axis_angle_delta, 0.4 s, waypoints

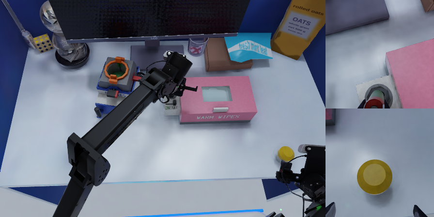R 189 -422 95, 69 -12 -71, -17 -99 0, 78. L 474 -56 132, 55 -17 -81, -30 -95 0, 17. Camera 7 20 851, 46 -5 -89, -6 -100 2

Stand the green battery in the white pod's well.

right position: 0.0 0.0 0.0; rotation: 0.89 0.36 -0.27 0.1; gripper: 7.8
left position: -0.5 0.0 -0.8; rotation: 0.06 0.03 1.00 1.5; gripper: 0.3
